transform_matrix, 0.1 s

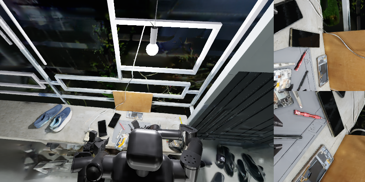R 360 85 61, 53 47 -71, 67 -75 0, 29. L 255 322 164, 78 -24 -58, -28 -96 3, 105. Camera -73 19 1199, 62 4 -79, 6 -100 0
right matrix: 0.528 0.665 0.528 0.360 0.473 -0.747 0.468 0.085 0.706 0.002 -0.709 0.061; gripper: 0.029
left matrix: 0.565 -0.277 0.777 0.255 -0.139 -0.960 -0.242 0.322 0.814 0.029 -0.581 0.164; gripper: 0.105

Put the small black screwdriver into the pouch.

right matrix: 0.519 0.671 0.529 0.360 0.473 -0.741 0.476 0.090 0.712 0.003 -0.703 0.059; gripper: 0.032
